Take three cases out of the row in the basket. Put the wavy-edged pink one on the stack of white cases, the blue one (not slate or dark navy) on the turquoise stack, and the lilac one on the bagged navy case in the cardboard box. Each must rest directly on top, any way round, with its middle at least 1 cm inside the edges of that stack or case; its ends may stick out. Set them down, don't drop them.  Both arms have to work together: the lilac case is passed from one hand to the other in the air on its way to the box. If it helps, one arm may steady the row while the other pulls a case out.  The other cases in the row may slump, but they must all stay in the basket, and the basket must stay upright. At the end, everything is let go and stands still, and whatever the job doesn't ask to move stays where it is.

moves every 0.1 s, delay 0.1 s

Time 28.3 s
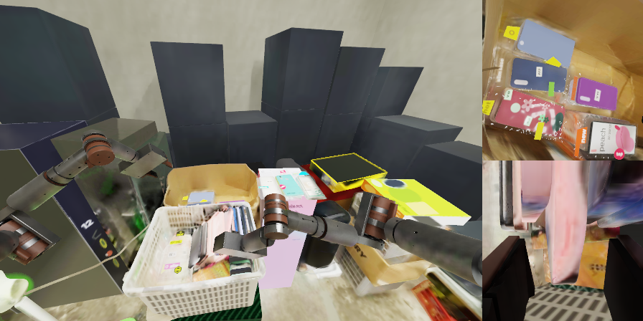C530 R484645338453582534588545512031e592606327 L411602407527575561583450525072e343592321 E500530

R499503502501500500494
R500501500501500500494
R500500499500500500488
R500500500500500500488
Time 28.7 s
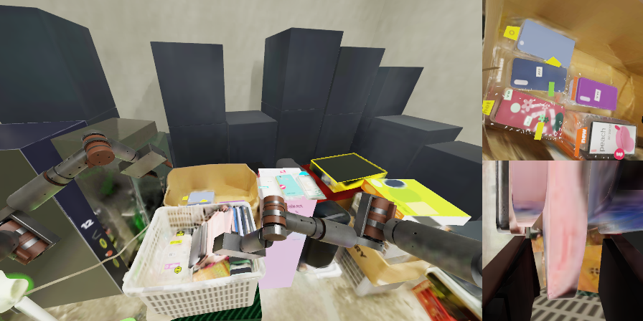C530 R484646339453581535588545513019e592606327 L411602407527575561583450525072e343592321 E500530

R500500500500500500490
R500500500500500500491
R500500500500500500493
R500500500500500500494
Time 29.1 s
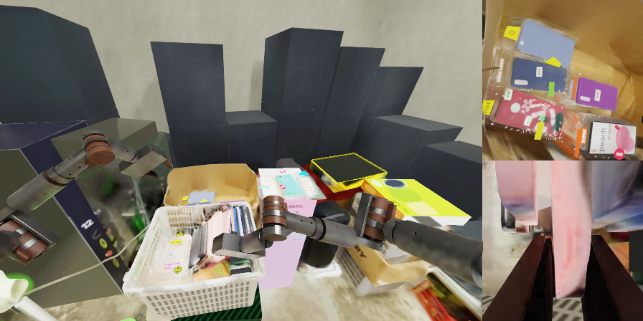C530 R483645338452581535588546514010e592606327 L411602407527575561583450525072e343592321 E500530

R500500500500500500495
R500500500500500500495
R500500500500500500495
R503495500500500500504
R506490501
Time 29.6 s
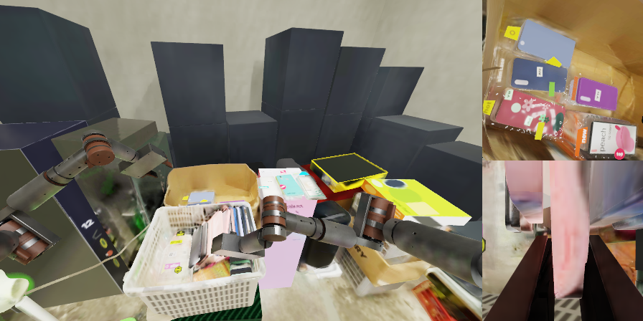C530 R483645338452581534588546514009e592606327 L411602407527575561583450525072e343592321 E500530

R504494501
R504493501
R506489501
R507488501
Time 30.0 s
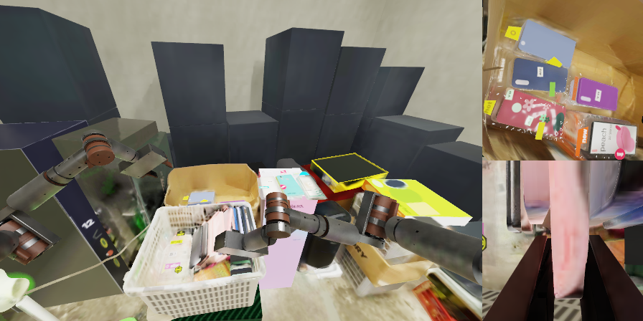C530 R486641338453581534588546513010e593604328 L411602407527575561583450525072e343592321 E500530

R507488501
R507488501
R507488501
R505491501
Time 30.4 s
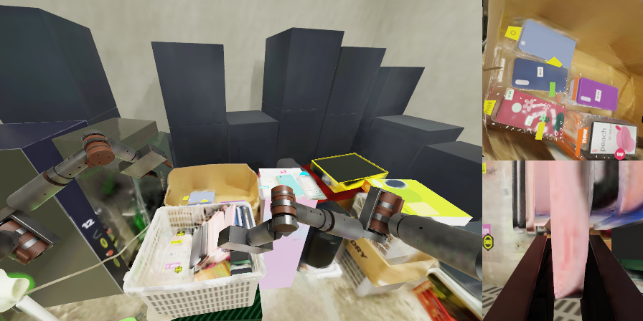C530 R489636338453581534588546513010e595601330 L411602407527575561583450525072e343592321 E500530

R505490501
R506489500
R506488501
R507488501
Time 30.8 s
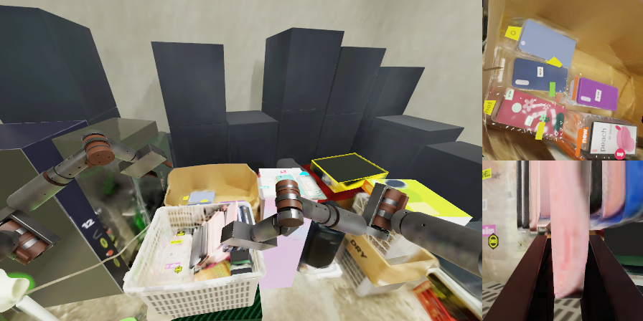C530 R492632339453581534588546513010e597599331 L411602407527575561583450525072e343592321 E500530

R507488501
R507488501
R505490501
R505490501
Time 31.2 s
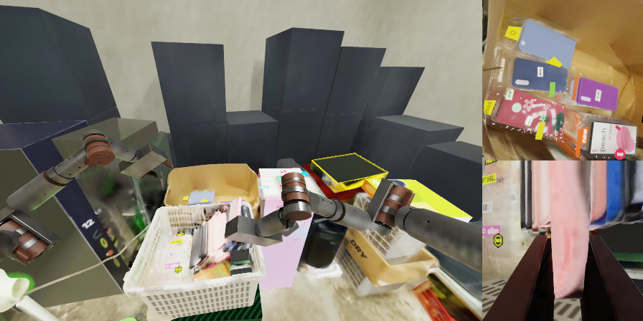C530 R494627339453581534588546513010e599596332 L411602407527575561583450525072e343592321 E500530

R506489500
R507488501
R507488501
R506488501
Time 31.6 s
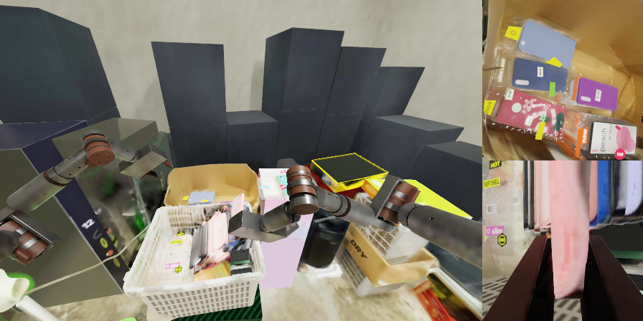C530 R497622339453581534588546513010e600593333 L411602407527575561583450525072e343592321 E500530

R506488501
R505490500
R502495500
hold
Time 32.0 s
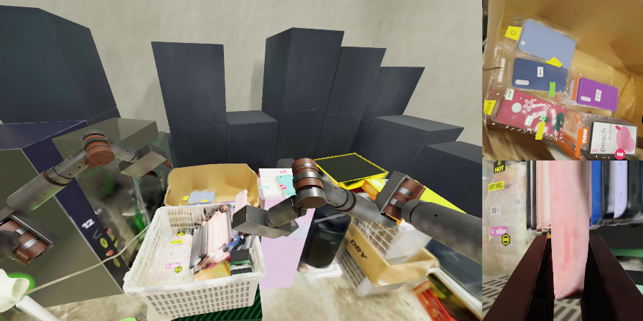C530 R499619339453581535588546513010e601591334 L411602407527575561583450525072e343592321 E500530

hold
hold
R502499506499500499500e501499500
R507496521498500497500e503496501
R513491538496501495500e505493503
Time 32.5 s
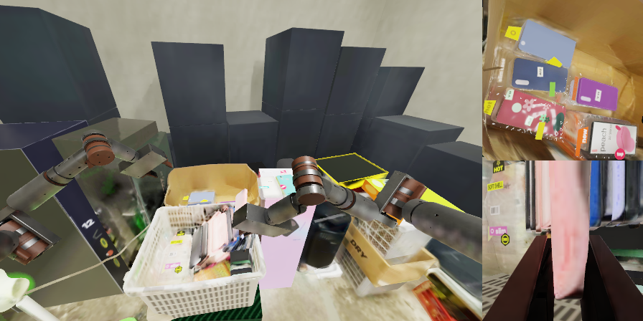C530 R501618343454583533589544513010e602590335 L411602407527575561583450525072e343592321 E500530

R519487547493501495500e506490503
R522483550491499497500e507489504
R524480547490498499500e507489503
R523479539490497501500e507489503
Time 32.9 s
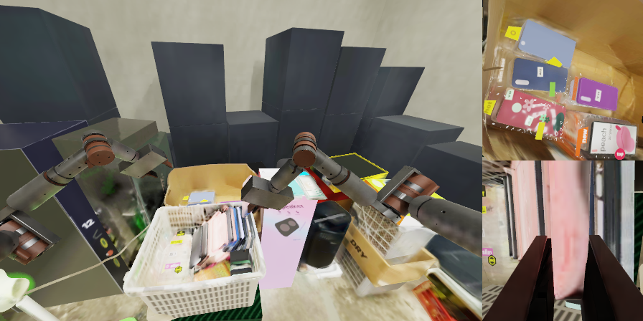C530 R510611364459589521591540510010e605586336 L411602407527575561583450525072e343592321 E500530

R519482529492497503500e506491502
R511489517496499503500e504495501
R504496506e501498501
hold
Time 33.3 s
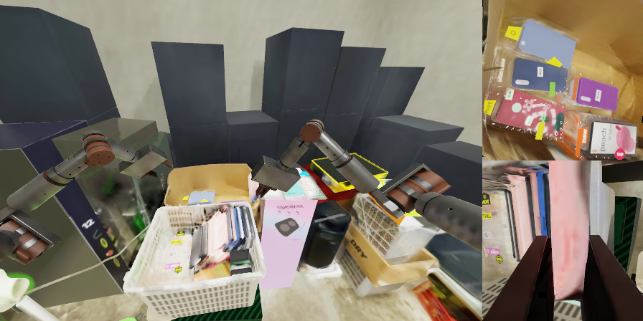C530 R515606372456589514590543509010e607584337 L411602407527575561583450525072e343592321 E500530

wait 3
R502500503499499500500e500500500
R507501510497498502500e503501500
R514502518494497504500e508503499
R522504525493496506500e510505499
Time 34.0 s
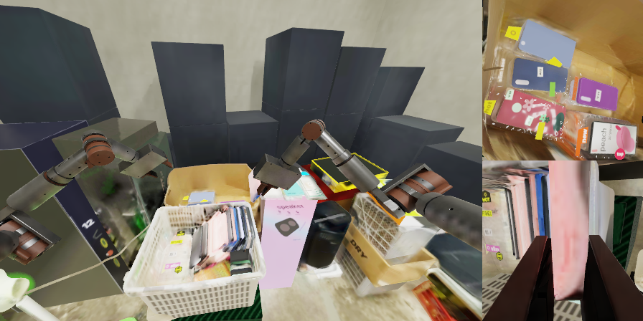C530 R519606376453588508588546510010e609584337 L411602407527575561583450525072e343592321 E500530

R525503529493496510500e513507498
R528504530493496512500e514506498
R529504529495497512500e513505498
R527503525496498511500e511505498
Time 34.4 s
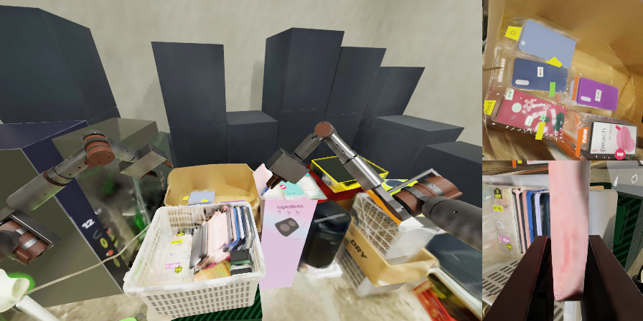C530 R530608389439579497579561512010e613586336 L411602407527575561583450525072e343592321 E500530

R522503518497499509500e509504498
R513502511499500506500e506503499
R505501504e503502499
hold
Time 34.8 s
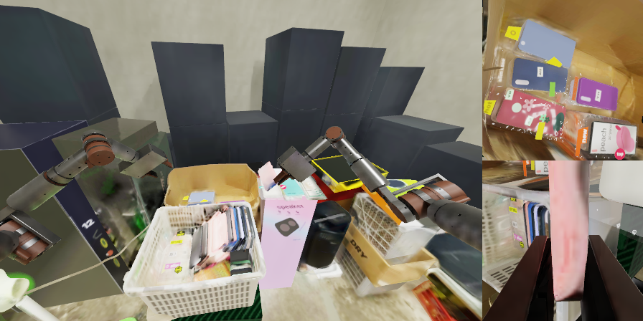C530 R537608394432573494572568510010e616587336 L411602407527575561583450525072e343592321 E500530

hold
hold
hold
R502506501500500500490
R504511503
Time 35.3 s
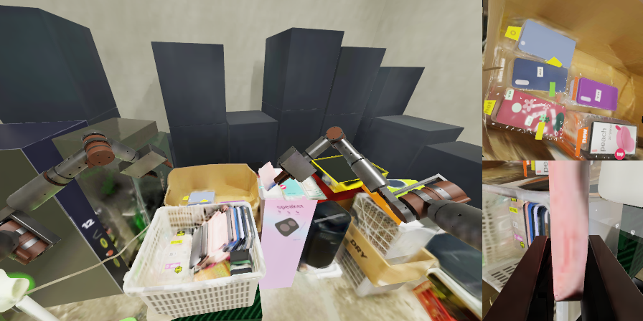C530 R537609394432573494572568511010e616588335 L411602407527575561583450525072e343592321 E500530

R504512503
R504512502499500500492
R504512502
R504511502499501500492
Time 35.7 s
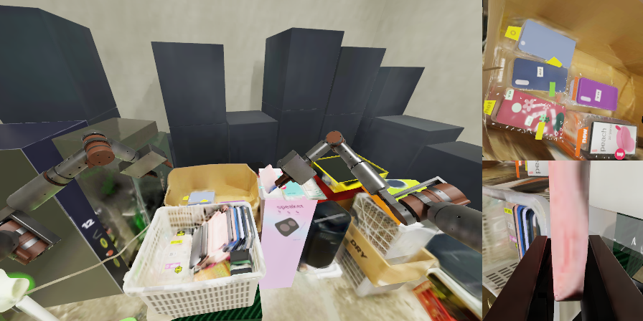C530 R538614395432573493572569510010e617589335 L411602407527575561583450525072e343592321 E500530

R502508501
R501505500
R500504500
R500504500
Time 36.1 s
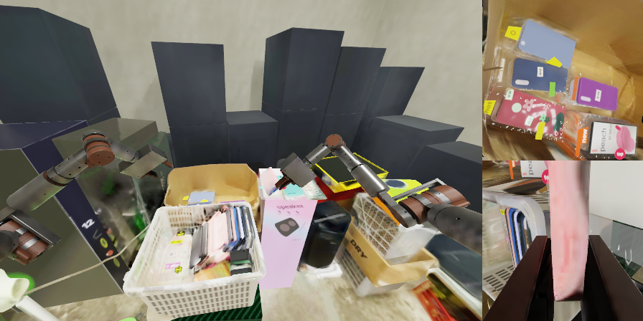C530 R539617396432573493572569509010e617591334 L411602407527575561583450525072e343592321 E500530

R500503500500499500540
R500501500500499500540
R500500500500500500533
R500500500500500500510
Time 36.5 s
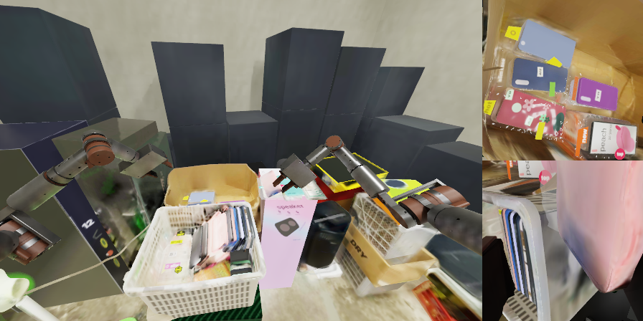C530 R540618396432573493572569509056e618591334 L411602407527575561583450525072e343592321 E500530

hold
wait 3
R504498500
R508495501
R508494501
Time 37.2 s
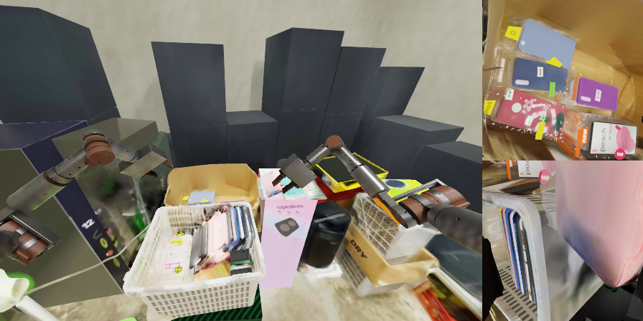C530 R541617396432573493572568509058e618590334 L411602407527575561583450525072e343592321 E500530

R508493501
R509494502
R509494502
R506491499
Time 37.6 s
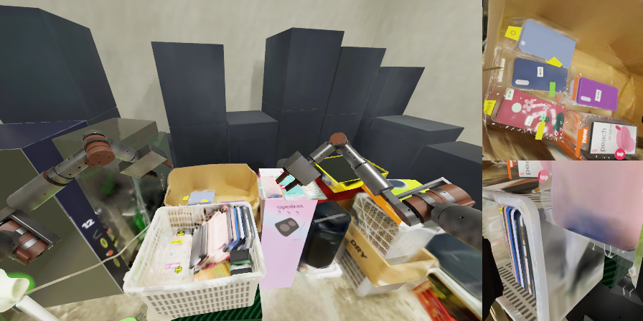C530 R544614397432573493572568509058e620589335 L411602407527575561583450525072e343592321 E500530

R504488496
R503487495
R502489496
R502489496500501500472
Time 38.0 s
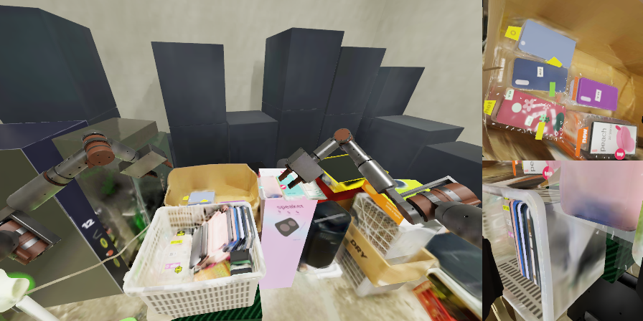C530 R546609395432573493572568509058e622588335 L411602407527575561583450525072e343592321 E500530

R501488495500501500472
R501488494500500500491
R501489494
R501488494
